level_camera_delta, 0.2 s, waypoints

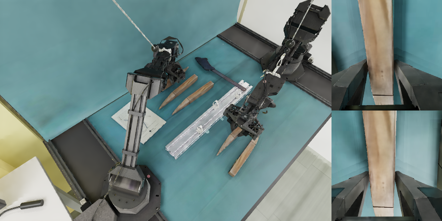R 288 768 417, -1 100 -1, 65 0 -76, 26. L 24 773 695, -1 100 -1, -65 0 76, 26. Camera 792, 0 83 56, 100 0 0

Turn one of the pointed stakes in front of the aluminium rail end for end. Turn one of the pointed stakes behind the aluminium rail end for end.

R502503501501498500474 L496502499499499500474
